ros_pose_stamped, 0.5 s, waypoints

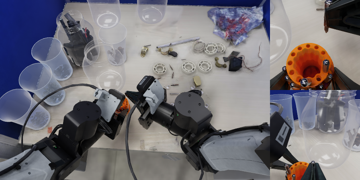R 259 38 105, 53 83 -20, 84 -54 0, 3. L 245 77 43, 72 -40 -57, -49 -87 -1, 53. Camera 51 4 564, 44 4 -90, 5 -100 -2
right_pose: {position: {x: 0.2592, y: 0.0382, z: 0.1054}, orientation: {x: -0.679, y: -0.372, z: -0.555, w: 0.305}}
right_gripper: {position: 0.0029}
left_pose: {position: {x: 0.2450, y: 0.0771, z: 0.0427}, orientation: {x: 0.856, y: -0.228, z: 0.449, w: 0.115}}
left_gripper: {position: 0.0533}

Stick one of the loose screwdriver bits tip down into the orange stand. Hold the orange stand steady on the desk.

right_pose: {position: {x: 0.2651, y: 0.0511, z: 0.1016}, orientation: {x: -0.686, y: -0.361, z: -0.554, w: 0.305}}
right_gripper: {position: 0.0000}
left_pose: {position: {x: 0.2444, y: 0.0780, z: 0.0409}, orientation: {x: 0.859, y: -0.227, z: 0.444, w: 0.114}}
left_gripper: {position: 0.0425}
